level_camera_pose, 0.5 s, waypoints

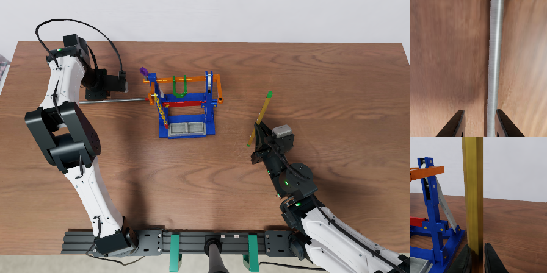R 156 605 246, -31 6 95, 95 6 31, 11. L -339 748 431, 5 99 16, 6 16 -99, 24. Camera 796, 1 94 34, 100 -1 0
R539651312469506595595506531011 L415687358505599516506516401024

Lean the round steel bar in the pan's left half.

R539651312469506595595506531000 L416694356506599512507512401024
